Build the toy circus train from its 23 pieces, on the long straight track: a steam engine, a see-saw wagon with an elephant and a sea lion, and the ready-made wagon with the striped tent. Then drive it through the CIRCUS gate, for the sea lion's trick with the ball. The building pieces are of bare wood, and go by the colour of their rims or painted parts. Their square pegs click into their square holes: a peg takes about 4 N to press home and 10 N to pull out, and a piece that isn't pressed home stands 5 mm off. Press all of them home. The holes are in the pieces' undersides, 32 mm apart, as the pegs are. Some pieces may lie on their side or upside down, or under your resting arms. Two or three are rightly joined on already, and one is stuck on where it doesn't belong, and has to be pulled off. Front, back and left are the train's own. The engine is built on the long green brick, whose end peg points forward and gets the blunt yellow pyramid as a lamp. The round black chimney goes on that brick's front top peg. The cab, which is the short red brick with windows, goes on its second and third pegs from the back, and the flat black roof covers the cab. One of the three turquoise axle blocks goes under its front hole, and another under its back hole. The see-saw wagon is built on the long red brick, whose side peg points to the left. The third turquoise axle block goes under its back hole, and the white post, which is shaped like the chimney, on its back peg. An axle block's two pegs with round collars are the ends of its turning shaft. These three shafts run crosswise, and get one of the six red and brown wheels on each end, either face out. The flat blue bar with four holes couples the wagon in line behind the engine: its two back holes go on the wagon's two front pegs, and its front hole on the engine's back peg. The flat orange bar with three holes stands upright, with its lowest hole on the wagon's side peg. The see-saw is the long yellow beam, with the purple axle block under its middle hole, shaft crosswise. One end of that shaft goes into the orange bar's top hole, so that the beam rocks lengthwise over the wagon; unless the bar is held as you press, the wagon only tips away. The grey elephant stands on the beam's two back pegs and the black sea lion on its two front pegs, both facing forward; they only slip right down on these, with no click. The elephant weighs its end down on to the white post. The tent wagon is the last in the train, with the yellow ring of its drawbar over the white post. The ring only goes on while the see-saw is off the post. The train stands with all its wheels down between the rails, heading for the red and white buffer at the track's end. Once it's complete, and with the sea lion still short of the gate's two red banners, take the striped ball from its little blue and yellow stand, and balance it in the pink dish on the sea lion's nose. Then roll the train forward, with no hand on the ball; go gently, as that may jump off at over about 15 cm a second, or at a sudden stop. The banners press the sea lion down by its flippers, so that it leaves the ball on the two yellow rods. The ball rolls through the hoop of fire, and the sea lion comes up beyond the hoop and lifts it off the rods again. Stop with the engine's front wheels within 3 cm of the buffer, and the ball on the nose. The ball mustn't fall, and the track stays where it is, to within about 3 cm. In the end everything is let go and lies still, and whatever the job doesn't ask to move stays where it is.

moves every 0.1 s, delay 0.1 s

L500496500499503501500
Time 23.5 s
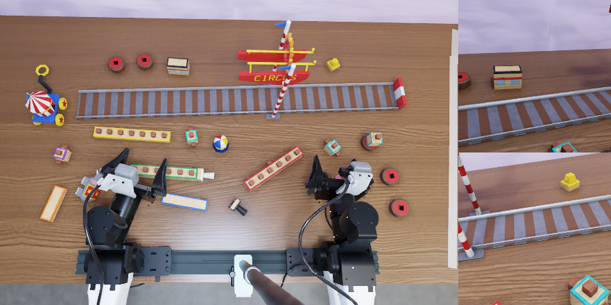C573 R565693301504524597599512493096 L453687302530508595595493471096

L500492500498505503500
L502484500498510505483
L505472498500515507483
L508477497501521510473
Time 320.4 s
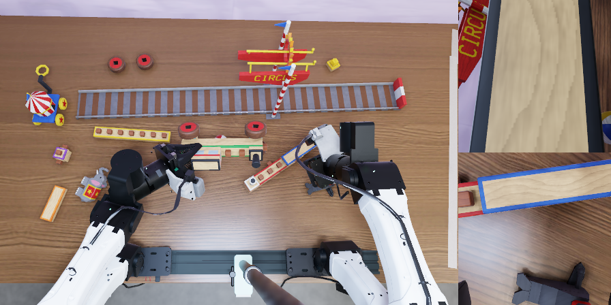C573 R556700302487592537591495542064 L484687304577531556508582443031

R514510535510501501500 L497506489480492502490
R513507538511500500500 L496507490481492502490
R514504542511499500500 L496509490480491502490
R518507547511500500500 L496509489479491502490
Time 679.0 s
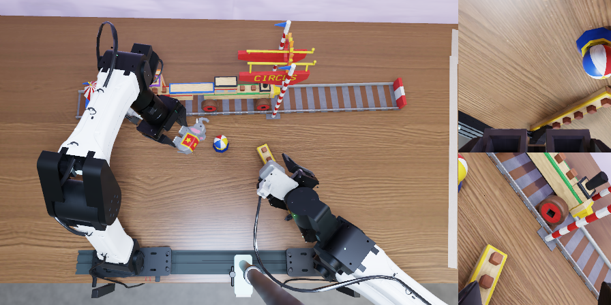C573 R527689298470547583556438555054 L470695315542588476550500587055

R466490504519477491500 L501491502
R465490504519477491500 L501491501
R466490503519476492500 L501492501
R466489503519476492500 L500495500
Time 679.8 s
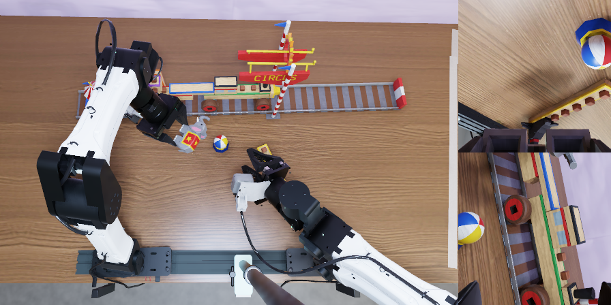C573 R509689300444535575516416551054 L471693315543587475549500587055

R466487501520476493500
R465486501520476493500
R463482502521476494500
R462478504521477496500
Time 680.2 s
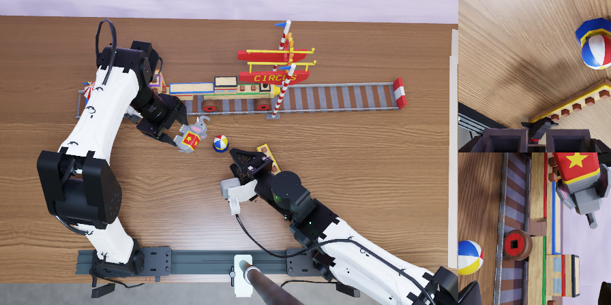C573 R500691301432534565495410542054 L471693315543587475549500587055

R472479502517483499500
R476483502516485499500
R480487503514486499500
R481490505512488498500
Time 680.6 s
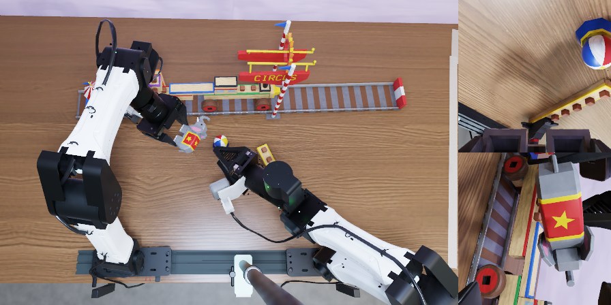C573 R492689302423530556484406529054 L471693315543587475549500587055

R483491505511489499500
R485491503510490500500
R487492503509492500500
R489493502508493500500
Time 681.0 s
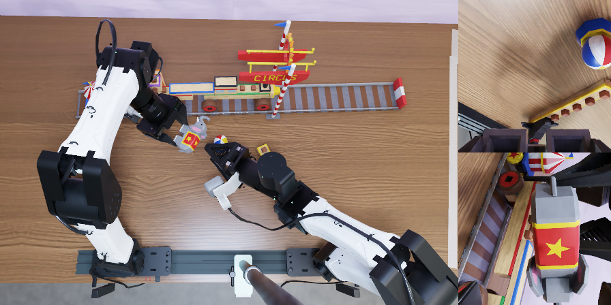C573 R488689304419530550478405521054 L471693315543587475549500587055

R490493502507495501500
R490494503505496501500
R490495504504497501500
R492494502504497502500
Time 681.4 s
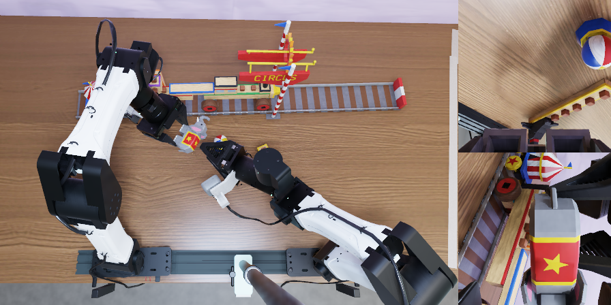C573 R485689305417529548476404516054 L471693316543587475549500587055

R495494501504498502500
R496494499503498502500
R497495499503498502500
R497495499502498502500
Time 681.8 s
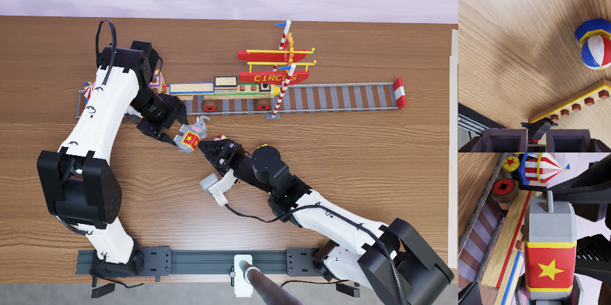C573 R484689306417529548476404515054 L471693316543587476549500587055

R497495499502499502500
R498496500
R499497500
R499499500
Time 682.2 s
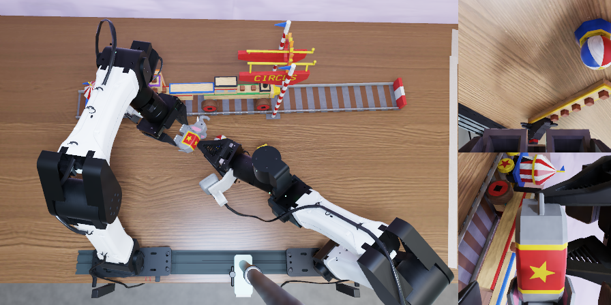C573 R484688306416527547477404513054 L471693316543587476549500587055

hold
hold
hold
R496502502500499499500
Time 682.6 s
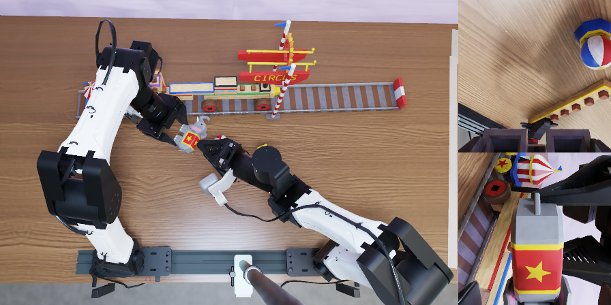C573 R484687306416526547477403513054 L471693316543587476549500587055

R492504505
R488505508500499498500
R487503508
R487501506500498499500
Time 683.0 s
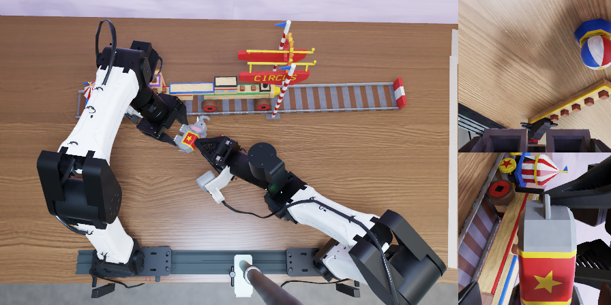C573 R482689308416528547476404514054 L471693316543587476549500587055

R489500505
R491501504
R491502503
R492502501
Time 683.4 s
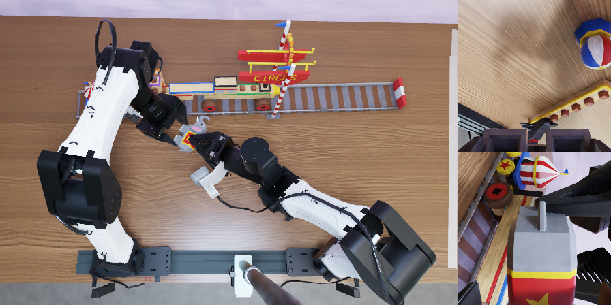C573 R479690310416528546475404514054 L471693316543587476549500587055

R492502502
R492501503
R494500502
R496499501
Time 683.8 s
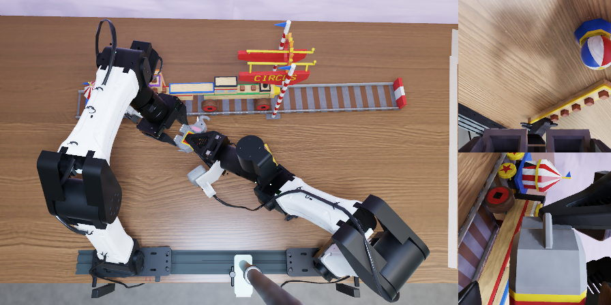C573 R476691311416529545475404514054 L471693316543587476549500587055

R498499500
R498499500
hold
hold
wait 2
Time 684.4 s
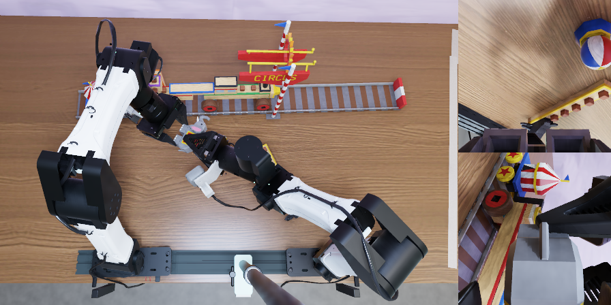C573 R476691311415528545475404513054 L471693316543587476549500587055

hold
R501500501500501500493
R500500500500500500493
R500500500500500500486
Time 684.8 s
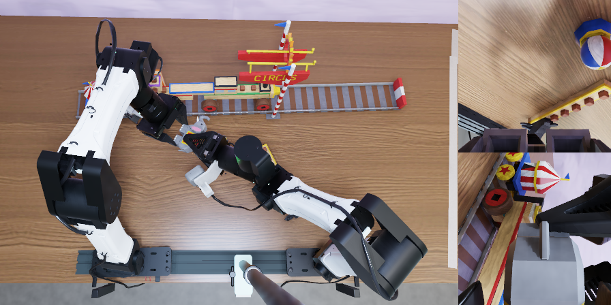C573 R476691311415528545475404513050 L471693316543587476549500587055

R500500500500500500486
R500500500500500500486
R500500500500500500486
R500500500500500500486
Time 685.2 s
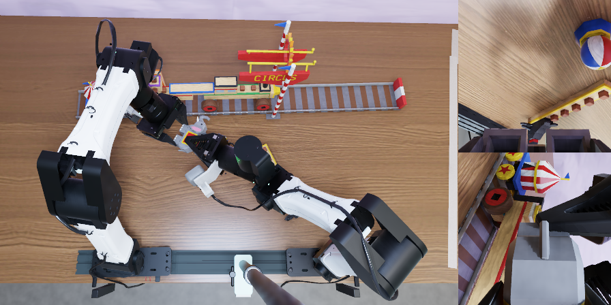C573 R476691311415528545475404513030 L471693316543587476549500587055

R500500500500500500486
R500500500500500500493
R500500500500500500493
R500500500500500500493
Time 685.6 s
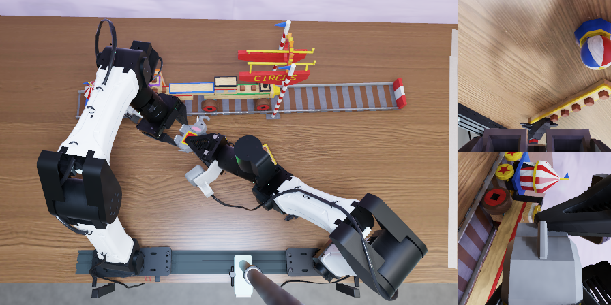C573 R476691311415528545475404513028 L471693316543587476549500587055

hold
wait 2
L500500500500500500518
L500500500500500500518
L500500500500500500517
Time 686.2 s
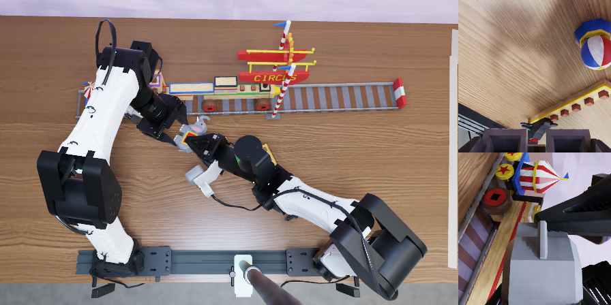C573 R476691311415528545475404513028 L471693316543587476549500587063

hold
hold
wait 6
R506500496498503500490
R512501493495505500490
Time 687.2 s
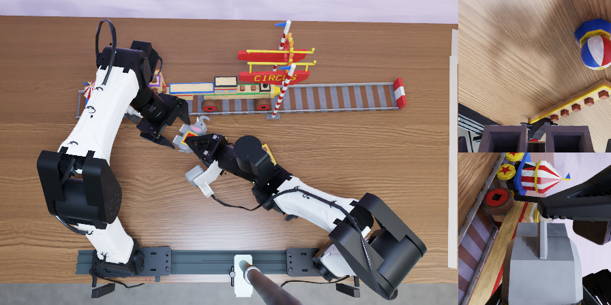C573 R476691311416529545475404513028 L471693316543587476549500587072

R522502487492510501490
R529503483489513501490
R534505481485517501490
R537507481483519501490
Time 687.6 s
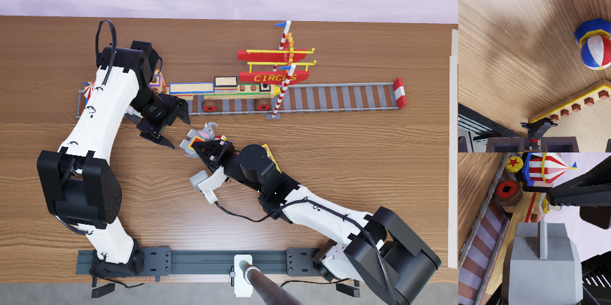C573 R481691307419531550476405521028 L471693316543587476549500587072

R539511482480522501490
R540516482479523500490
R540519483478524499490
R541521483477524498490
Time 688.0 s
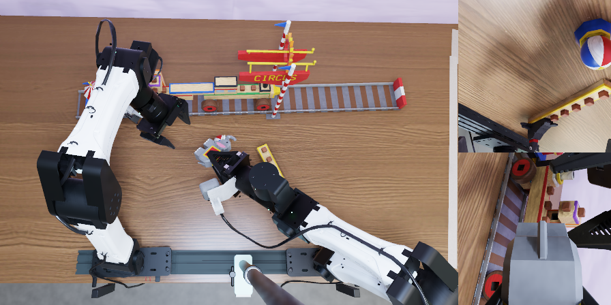C573 R490689301428537559485409538028 L471693316543587476549500587072

R542523484477525498490
R542524484477525498490
R542525484477525497490 L496491502
R542524485477525497490 L492483504
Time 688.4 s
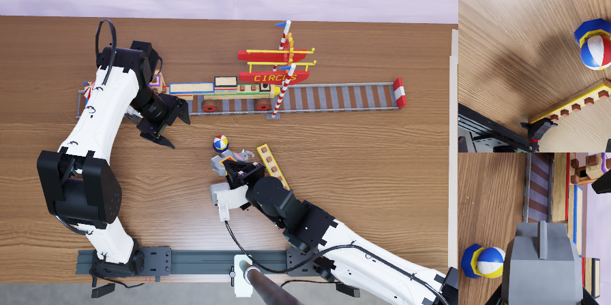C573 R499691295440548564495418557028 L471693316543587476549500587072

R541521486478525498490 L487473507504502500500
R540515487479525499490 L483469506506504501500
R539513488480525500490 L491476499510509502500
R539513488481525499490 L500484493514512504500
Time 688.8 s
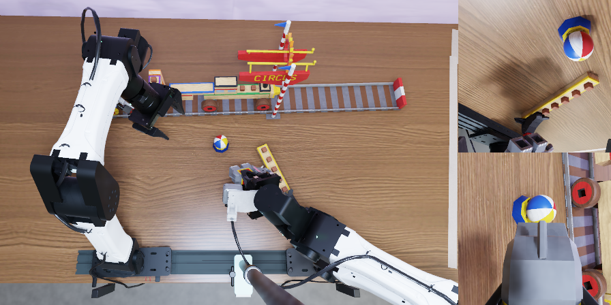C573 R510696291455562564508431572028 L468685320544588481549494587072

R539515489481525499490 L511497488518514505500
R539516490481525499490 L520502487523515505500
R539517494481524499490 L524506491527515504500
R539517499481525499490 L524508499529515503500
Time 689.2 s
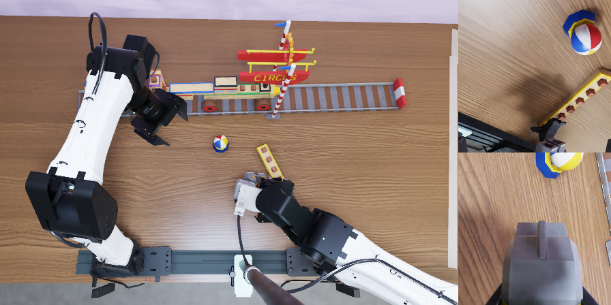C573 R519700287469574560524445580028 L471686314539591486560486579072

R531516508481524500490 L522510504530514503500
R522515514480522500490 L523509508530513502500
R511510520480521501490 L523508508531513502500
R504506523481520502490 L523506509532513502500
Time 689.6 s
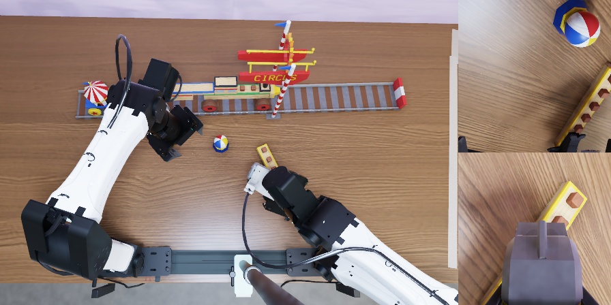C573 R528704292484584552545459579028 L478691309535594499572473564072

R498503524481519503490 L523505510532513501500
R496499524482520503490 L524504511533513501500
R495500523481520502490 L524503511533513501500
R495502521480521502490 L525502511533513500500
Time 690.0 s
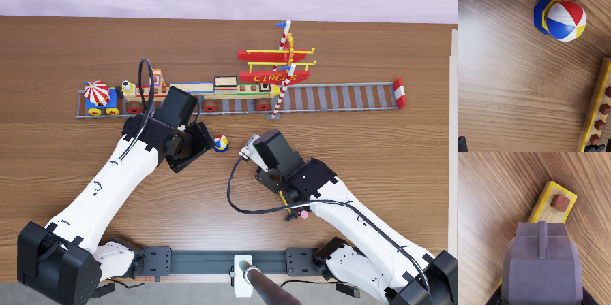C573 R526704303492592539561473575028 L485697306534593514581463546072

R497503520479522501490 L525499512533513500500
R498504519478522500490 L526498513534513499500
R499506519477522500490 L527497513534513499500
R500508518476522500490 L528496512534512498500
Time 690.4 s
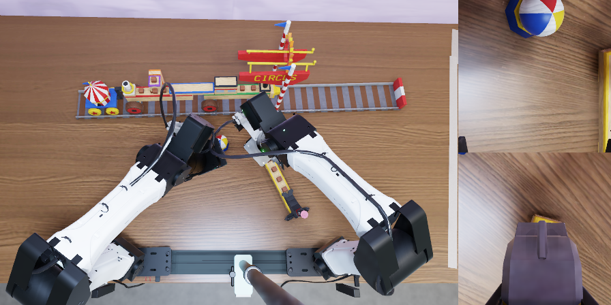C573 R521703316496596526576486564028 L491703303535589529588458523072

R508518505477521499490 L529494512534512498500
R514526492477519499490 L530493512534512497500
R519530478480515498490 L531491511534512496500
R520529475483512498490 L532490511535512496500
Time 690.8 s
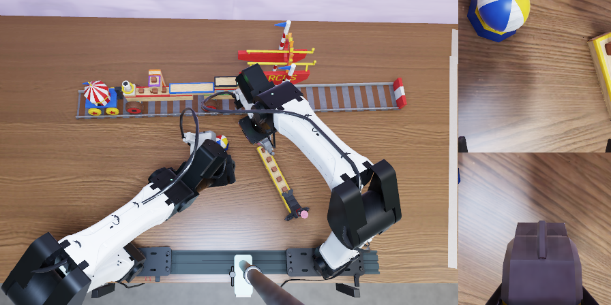C573 R521707323498599512587496550028 L497710300538582542591458500072

R517525478488508498490 L533490510535512495500
R516524479490505498490 L534491509533511495500
R513518483492503499490 L526487511526507495500
R510512487493503499490 L525484511524506494500
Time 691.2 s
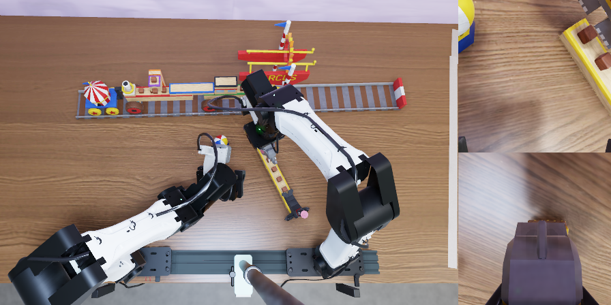C573 R524713319500600504590498544028 L504715298544572553590463476072

R508508489494502499490 L524482511523505493500
R508506488494502499490 L522487507521505494500
R508506487494502498490 L519489504518504495500
R508506487493502498490 L517485505517503494500
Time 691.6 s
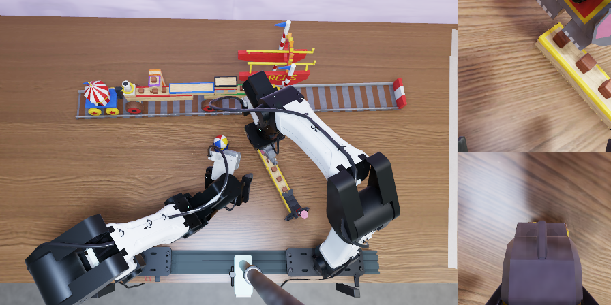C573 R524714320499600504590499543028 L509717298548565559587467465072

R508506488494501498490 L516483506516503493500
R506504490495501498490 L515484505514502494500
R505504492496500499490 L514486504513502494500
R502502495 L514487503512502494500
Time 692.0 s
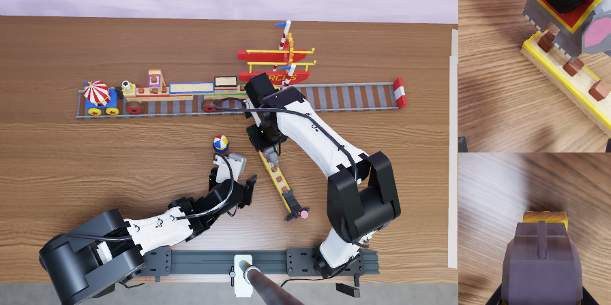C573 R526715318500600501591500542028 L512717298551559562586470458072

R501501498 L511487503511501494500
L508486503509500495500
L507484504508500494500
L506484504507499494500
